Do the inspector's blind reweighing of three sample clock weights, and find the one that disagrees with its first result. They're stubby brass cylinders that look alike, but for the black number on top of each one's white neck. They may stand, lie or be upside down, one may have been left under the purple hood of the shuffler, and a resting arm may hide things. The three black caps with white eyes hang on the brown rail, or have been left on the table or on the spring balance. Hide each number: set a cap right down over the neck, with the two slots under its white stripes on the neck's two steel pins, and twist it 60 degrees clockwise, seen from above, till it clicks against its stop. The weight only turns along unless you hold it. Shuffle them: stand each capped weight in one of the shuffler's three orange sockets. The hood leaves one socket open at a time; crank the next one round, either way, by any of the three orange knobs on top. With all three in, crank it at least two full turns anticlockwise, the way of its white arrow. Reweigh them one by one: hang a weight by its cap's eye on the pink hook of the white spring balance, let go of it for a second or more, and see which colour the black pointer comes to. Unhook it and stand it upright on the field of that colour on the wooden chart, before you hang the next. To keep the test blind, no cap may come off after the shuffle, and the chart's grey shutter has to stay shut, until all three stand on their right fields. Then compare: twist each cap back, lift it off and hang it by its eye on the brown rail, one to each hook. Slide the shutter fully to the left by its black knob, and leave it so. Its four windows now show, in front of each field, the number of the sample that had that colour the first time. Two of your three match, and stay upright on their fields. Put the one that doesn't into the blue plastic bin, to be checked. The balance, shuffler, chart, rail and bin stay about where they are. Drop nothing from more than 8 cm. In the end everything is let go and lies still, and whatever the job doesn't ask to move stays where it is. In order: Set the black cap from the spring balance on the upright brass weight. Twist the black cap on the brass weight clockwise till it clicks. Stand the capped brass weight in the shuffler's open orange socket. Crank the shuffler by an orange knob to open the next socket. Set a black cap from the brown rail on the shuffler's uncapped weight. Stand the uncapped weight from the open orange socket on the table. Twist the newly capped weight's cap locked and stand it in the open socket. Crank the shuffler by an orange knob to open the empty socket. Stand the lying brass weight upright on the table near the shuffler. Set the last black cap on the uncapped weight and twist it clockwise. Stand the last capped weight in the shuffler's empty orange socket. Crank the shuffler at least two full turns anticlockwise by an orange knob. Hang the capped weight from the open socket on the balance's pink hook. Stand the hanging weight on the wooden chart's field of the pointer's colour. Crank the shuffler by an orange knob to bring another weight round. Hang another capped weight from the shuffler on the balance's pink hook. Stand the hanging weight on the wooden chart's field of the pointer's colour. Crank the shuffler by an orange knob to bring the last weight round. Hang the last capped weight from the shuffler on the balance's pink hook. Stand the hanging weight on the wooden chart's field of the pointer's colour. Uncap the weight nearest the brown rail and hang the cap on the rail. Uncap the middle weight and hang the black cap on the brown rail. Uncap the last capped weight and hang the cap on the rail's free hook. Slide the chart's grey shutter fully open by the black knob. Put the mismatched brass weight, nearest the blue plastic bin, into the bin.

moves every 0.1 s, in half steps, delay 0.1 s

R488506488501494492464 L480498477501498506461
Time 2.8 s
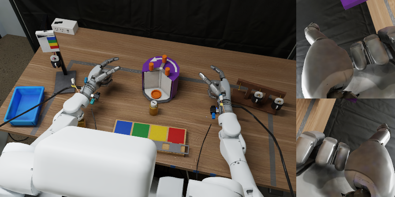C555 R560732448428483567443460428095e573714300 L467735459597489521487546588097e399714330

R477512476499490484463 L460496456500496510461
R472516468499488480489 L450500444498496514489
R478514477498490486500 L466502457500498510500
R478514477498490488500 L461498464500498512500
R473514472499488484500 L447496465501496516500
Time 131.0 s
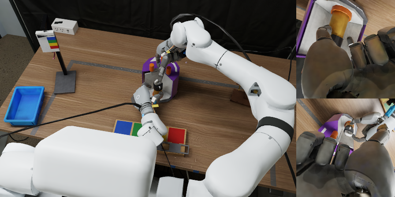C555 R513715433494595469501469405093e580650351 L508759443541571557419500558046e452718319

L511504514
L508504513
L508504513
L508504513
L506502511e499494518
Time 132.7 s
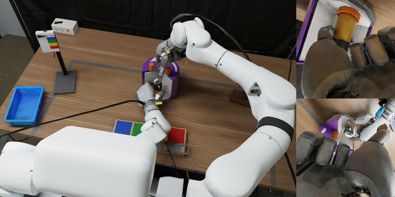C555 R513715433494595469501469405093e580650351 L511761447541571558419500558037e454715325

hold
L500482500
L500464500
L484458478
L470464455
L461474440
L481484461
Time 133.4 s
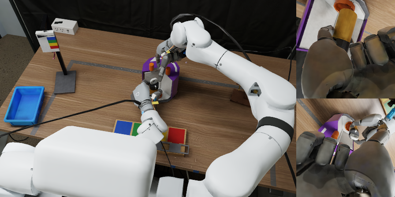C555 R513715433494595469501469405093e580650351 L506755442541571557419500558037e450718320

L468484489502502498490
L446482503502506500490
L422478507
L450482505
L454482506502504498490
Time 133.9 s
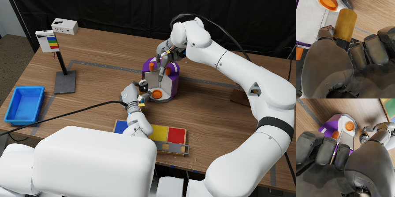C555 R513715433494595469501469405093e580650351 L494752439542571556420499560037e437723315

L444482506500506498490
L420478510502504502490
L450482507
L452484506502502500490
L444482506502506498490
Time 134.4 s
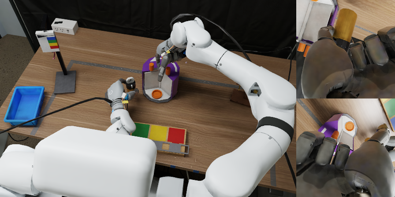C555 R513715433494595469501469405093e580650351 L481750440544572554423500563037e424724314

L422478509
L448482507502502500490
L454482506502504500490
L444480506502506500490
L420478510502504502490
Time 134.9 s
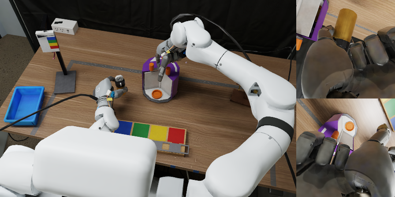C555 R513715433494595469501469405093e580650351 L468747441547571552426501567037e412722312

L448482507
L450482507502502500490
L444482506502506498490
L420478508
L446482505
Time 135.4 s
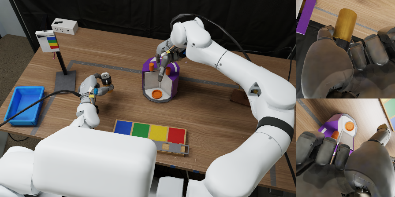C555 R513715433494595469501469405093e580650351 L453745442549571550428501570037e399719309

L450484507502504500490
L444484506502508500490
L417478510503504504490
L446484507
L448484505502502500490
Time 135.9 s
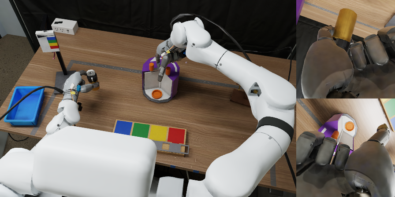C555 R513715433494595469501469405093e580650351 L438742444551571548431500572037e389714305

L440486504502504500490
L416484508500502502490
L444488508
L446484507502502502490
L440484506502506500490
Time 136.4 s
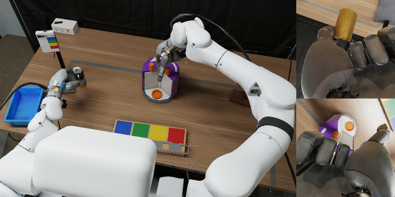C555 R513715433494595469501469405093e580650351 L425739445553571546433501574037e382709303

L418484508502504502490
L442488506
L446488505500502502490
L444486506500506500490
L432484508
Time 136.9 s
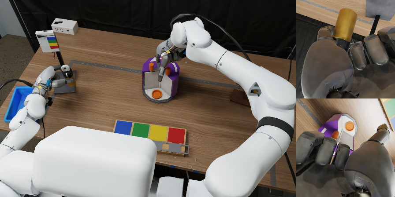C555 R513715433494595469500469405093e580650351 L412737446555571544437501578037e376705301

L444488506500502502490
L464492512
L474494523
L482492523
L487492520
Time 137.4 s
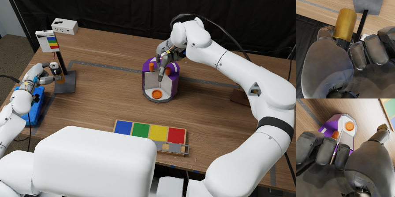C555 R513715433494595469500469405093e580650351 L400736449555572543438501578037e373702302

L491494516
L492494514
L494494513502502500490
L494494513
L494496513
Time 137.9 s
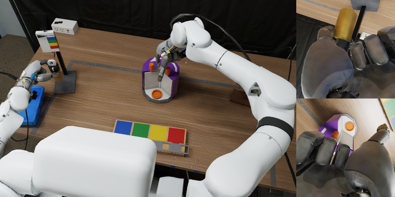C555 R513715433494595469500469405093e580650351 L398736452555572543438501579037e373701305

L497496509
L503494504
L504494501
L504494501
L504494501
L504494501
L502496502
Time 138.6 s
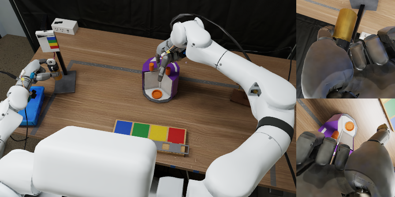C555 R513715433494595469500469405093e580650351 L397736453555572543438500579037e373701307

L502496502
hold
hold
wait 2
L504498501503502506490
L508496501504504513490
